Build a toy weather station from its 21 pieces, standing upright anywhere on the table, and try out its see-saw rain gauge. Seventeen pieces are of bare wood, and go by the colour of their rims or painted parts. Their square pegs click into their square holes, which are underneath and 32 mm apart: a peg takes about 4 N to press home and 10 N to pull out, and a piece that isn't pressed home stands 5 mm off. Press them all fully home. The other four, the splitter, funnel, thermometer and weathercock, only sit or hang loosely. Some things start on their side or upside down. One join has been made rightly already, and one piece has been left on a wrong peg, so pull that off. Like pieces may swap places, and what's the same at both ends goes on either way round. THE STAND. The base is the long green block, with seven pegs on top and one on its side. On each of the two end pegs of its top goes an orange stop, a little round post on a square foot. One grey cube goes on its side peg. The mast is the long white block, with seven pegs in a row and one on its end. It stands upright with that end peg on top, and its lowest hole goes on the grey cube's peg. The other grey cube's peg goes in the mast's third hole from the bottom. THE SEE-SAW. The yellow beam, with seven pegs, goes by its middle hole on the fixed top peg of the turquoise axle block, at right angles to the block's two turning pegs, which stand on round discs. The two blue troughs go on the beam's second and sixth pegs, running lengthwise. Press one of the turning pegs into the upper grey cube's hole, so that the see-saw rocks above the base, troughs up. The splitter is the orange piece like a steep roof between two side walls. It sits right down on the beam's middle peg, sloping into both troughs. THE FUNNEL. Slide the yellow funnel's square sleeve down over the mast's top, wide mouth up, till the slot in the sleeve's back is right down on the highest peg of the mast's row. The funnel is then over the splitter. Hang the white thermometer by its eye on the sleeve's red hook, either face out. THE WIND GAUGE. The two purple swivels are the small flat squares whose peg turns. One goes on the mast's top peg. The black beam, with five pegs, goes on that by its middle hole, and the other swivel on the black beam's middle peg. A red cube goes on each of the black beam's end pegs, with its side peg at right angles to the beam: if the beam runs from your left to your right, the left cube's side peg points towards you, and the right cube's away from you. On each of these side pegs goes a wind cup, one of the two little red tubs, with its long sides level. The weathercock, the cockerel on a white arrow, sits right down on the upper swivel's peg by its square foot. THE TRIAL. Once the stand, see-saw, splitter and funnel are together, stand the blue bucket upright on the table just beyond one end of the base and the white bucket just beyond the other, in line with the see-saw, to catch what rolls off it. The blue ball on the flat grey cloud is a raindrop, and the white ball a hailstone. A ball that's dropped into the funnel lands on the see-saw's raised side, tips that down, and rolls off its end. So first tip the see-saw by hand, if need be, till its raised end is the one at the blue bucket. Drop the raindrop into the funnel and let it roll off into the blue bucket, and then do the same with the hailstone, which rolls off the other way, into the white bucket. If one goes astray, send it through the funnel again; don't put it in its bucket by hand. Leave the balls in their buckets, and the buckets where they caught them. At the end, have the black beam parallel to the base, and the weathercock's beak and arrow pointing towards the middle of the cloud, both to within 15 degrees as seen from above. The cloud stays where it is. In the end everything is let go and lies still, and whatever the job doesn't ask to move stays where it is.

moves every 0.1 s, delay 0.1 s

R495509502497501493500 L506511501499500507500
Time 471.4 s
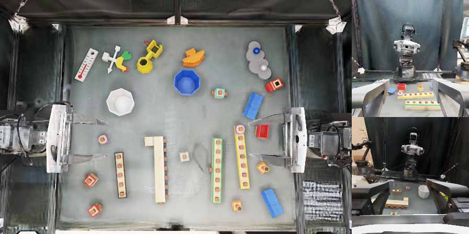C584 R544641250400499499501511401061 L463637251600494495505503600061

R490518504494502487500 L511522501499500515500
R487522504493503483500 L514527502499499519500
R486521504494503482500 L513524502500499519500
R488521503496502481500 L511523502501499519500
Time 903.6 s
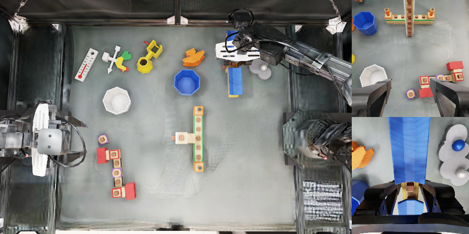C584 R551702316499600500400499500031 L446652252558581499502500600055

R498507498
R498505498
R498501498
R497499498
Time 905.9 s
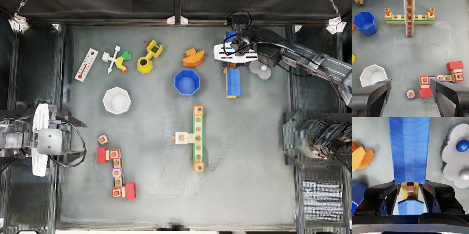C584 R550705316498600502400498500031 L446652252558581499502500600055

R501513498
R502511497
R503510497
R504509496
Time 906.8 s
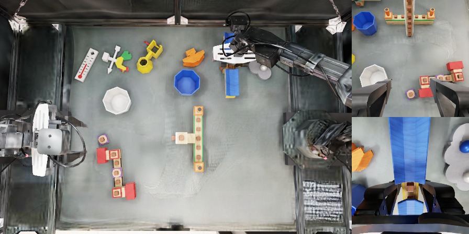C584 R549707316499600502400499500031 L446652252558581499502500600055

R501502499
hold
hold
hold
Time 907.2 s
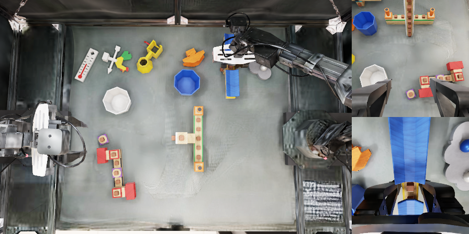C584 R550708315499600501400499500031 L446652252558581499502500600055

hold
R501500500500500500525
R500499500501500500525
R500500500500500500518
hold
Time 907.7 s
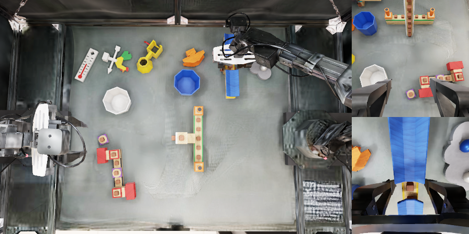C584 R550708315499600501400499500054 L446652252558581499502500600055

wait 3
R497489503502500502500
R494479506503500503500
R494471506503500503500
R494466505502500503500
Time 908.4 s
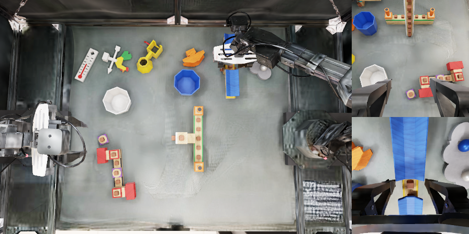C584 R550705316499600502400499500055 L446652252558581499502500600055

R497469503
R498472502500501501500
R499479503
R500483503499501501500
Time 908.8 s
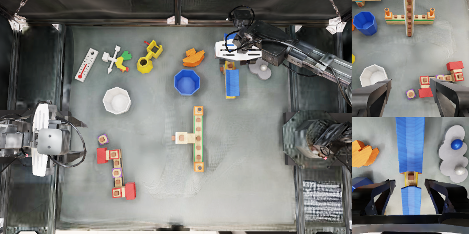C584 R550697315499600501400499501055 L446652252558581499502500600055

R500494503500501501500
R500505503500500500500
R500505504
R502504503
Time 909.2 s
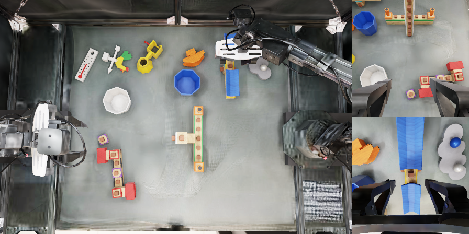C584 R549696315499600500400499501055 L446652252558581499502500600055

R502502502
R502502502
R502502503
R502502503
R502501502
R502501502
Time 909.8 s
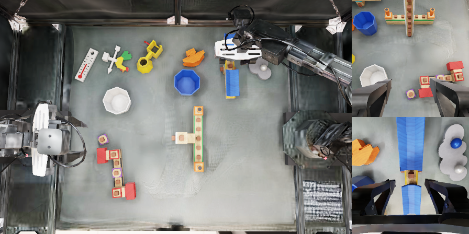C584 R549697315499600500400499501055 L446652252558581499502500600055

hold
hold
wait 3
R499508500
R499516500
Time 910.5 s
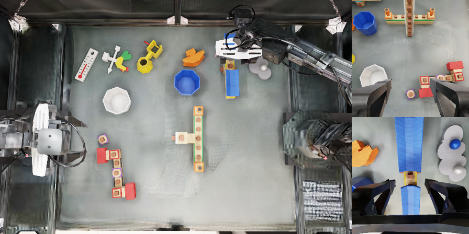C584 R550697315499600500400499501055 L446652252558581499502500600055

R500523501
R500527501
R499523500
R500517500
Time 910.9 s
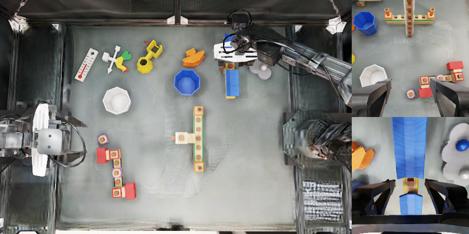C584 R550705316499600500400499501055 L446652252558581499502500600055

R500509500500499500462
R500504499499499500462
R500501499499500500476
R500501500500500500487
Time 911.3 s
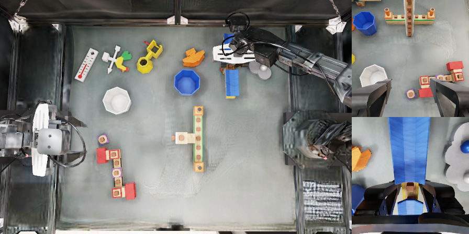C584 R550708316499600500400499500031 L446652252558581499502500600055

R500501499500500500487
R501501500500501500487
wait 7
R496489503501500501490
R493478506502500503490
R495470505502500503490
R494463505503500503490
R498479501502499501490
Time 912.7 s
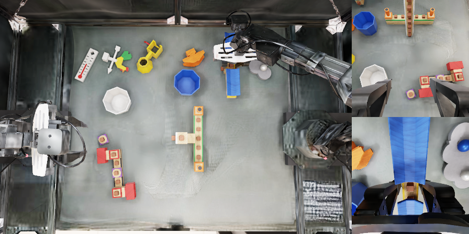C584 R550704316499600499400499500031 L446652252558581499502500600055

R501496497500499500490
R500504498
R499508499
R499506500
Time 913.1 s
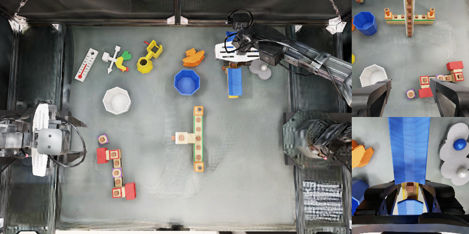C584 R551703315499600500400499500031 L446652252558581499502500600055

R498501500
R498498500
R498498500
R498498500
R498498500
R498498500
R498498500
R498498500
R499498501
R499498501
hold
R499498501
R498501501
R498504501502501501490
R498507501
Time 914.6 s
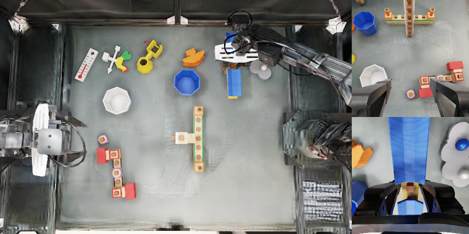C584 R550705315499600500400499500031 L446652252558581499502500600055

R499509500503501500490
R501511497
R501512496
R502510496
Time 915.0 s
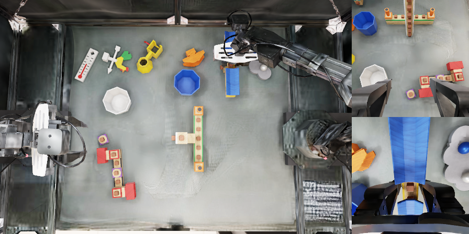C584 R549706316497600503400497500031 L446652252558581499502500600055

R503507496
R502506497
R502506496
R502506497
R502505497
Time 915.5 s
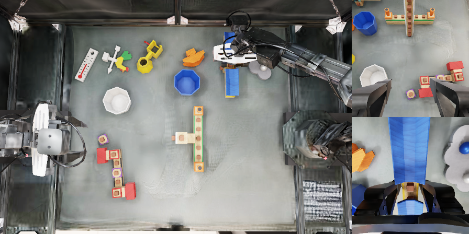C584 R549707316497600503400497500031 L446652252558581499502500600055

R502504497
R501503498
hold
hold
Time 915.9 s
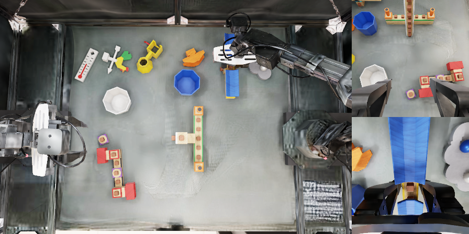C584 R550708316498600503400498500031 L446652252558581499502500600055

hold
hold
R500500500500500500525
R500499500500500500525
R500499500500500500518
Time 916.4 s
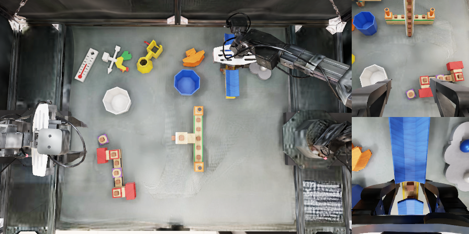C584 R550708315498600503400498500045 L446652252558581499502500600055

hold
hold
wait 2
R497490503501500502500
R494480506502500503500
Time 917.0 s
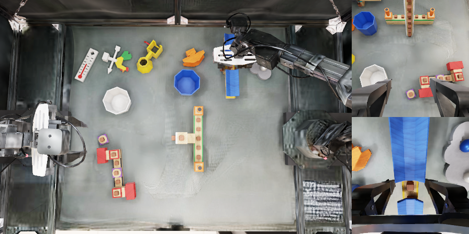C584 R550708315499600503400499500055 L446652252558581499502500600055

R494471506502500503500
R495466505502500503500
R498469503501500501500
R499472503500501501500
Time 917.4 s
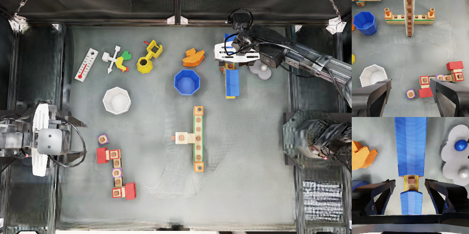C584 R549701315498600503400498501055 L446652252558581499502500600055

R499478503499501501500
R499483503499502501500
R500495503499501500500
R501505503499501500500
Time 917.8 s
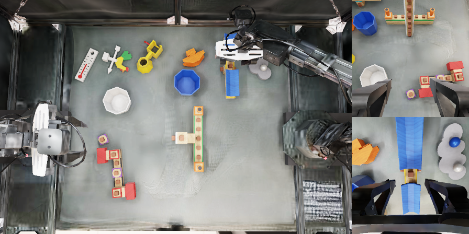C584 R550696314499600500400499501055 L446652252558581499502500600055

R500505504
R500504504
R501502503
R501501504
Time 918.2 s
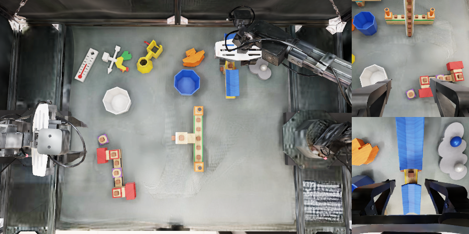C584 R549697314499600500400499502055 L446652252558581499502500600055

R501501503
R502501503
R502500503
R501501502
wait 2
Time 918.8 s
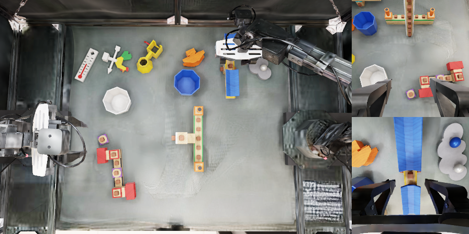C584 R550697315499600499400499503055 L446652252558581499502500600055

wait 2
R500508501
R500516502500499500500
R501524502
R502527501500498499500
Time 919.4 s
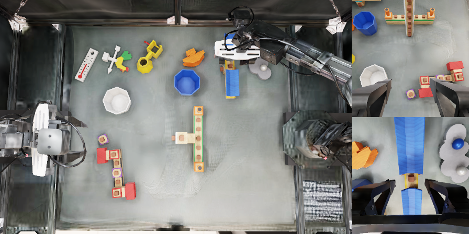C584 R549701316499600500400499502055 L446652252558581499502500600055

R502523499
R501517499
R501510499500499500462
R502505498500499500462
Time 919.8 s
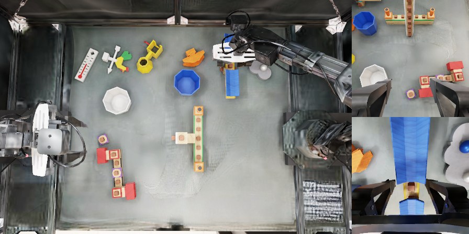C584 R549707316499600500400499502055 L446652252558581499502500600055

R502502498500499499476
R502502498500499499487
R502501498500499499487
R502501498500499499487
R502501498
R501501498
R502501498
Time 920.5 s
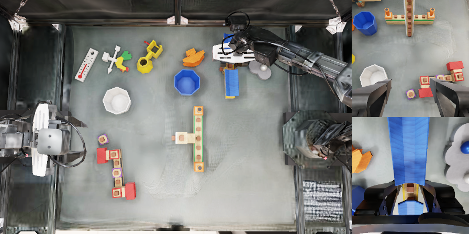C584 R549708316499600500400499501031 L446652252558581499502500600055

R501501498
hold
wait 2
R498490502501500501490
R495479505502500503490
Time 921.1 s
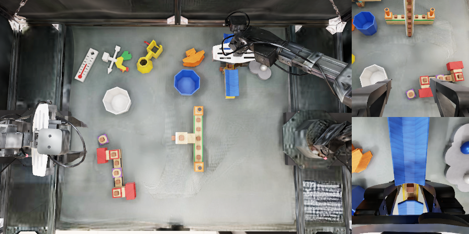C584 R550708316499600501400499500031 L446652252558581499502500600055

R494470504502500503490
R493464505503500504490
R494476503502500503490
R497491500501500502490
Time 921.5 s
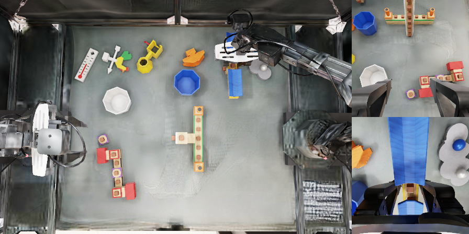C584 R551703315501600500400501500031 L446652252558581499502500600055

R496502500
R496507501
R495505502
R495501502
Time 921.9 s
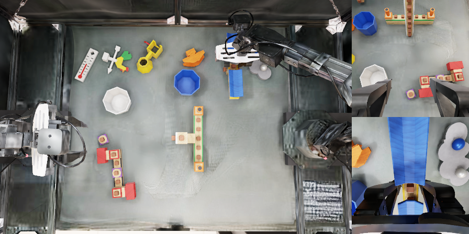C584 R551704315500600500400500500031 L446652252558581499502500600055

R495498503
R496498502
R495497502
R495497502
R496497502
R496497502
R497497502
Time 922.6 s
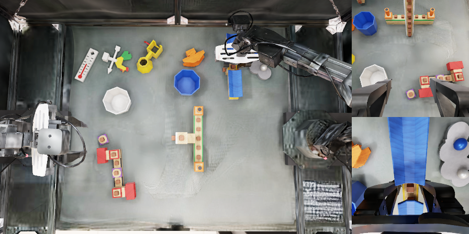C584 R551705315500600500400500500031 L446652252558581499502500600055

R497497502
R497497503
R498498502
hold
hold
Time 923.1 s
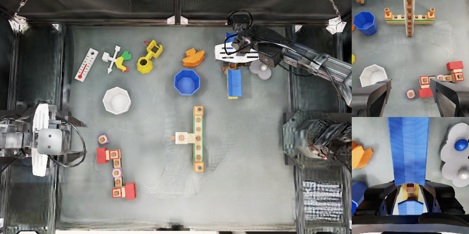C584 R550704315499600501400499500031 L446652252558581499502500600055

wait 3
R500503500
R499506500
R499508500
R500511500501501499490
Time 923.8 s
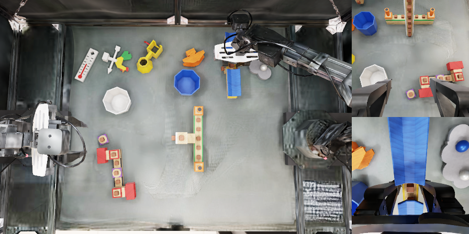C584 R550705316498600501400498500031 L446652252558581499502500600055

R501511499
R502511497
R504510495
R504508494
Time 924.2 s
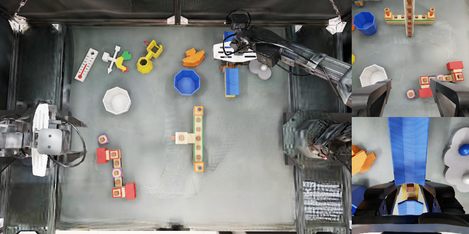C584 R549706317497600503400497500031 L446652252558581499502500600055

R504507494
R504506494
R504506494
R504506494
R503504496
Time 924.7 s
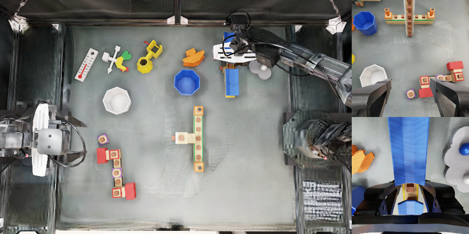C584 R549707317498600503400498500031 L446652252558581499502500600055

R502502497
R501501498
hold
hold
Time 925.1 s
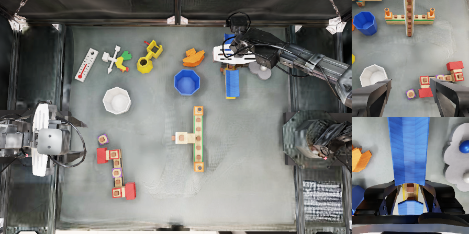C584 R550708316499600502400499501031 L446652252558581499502500600055

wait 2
R500500500500500500525
R500500501500500500525
R500500500500500500518
hold
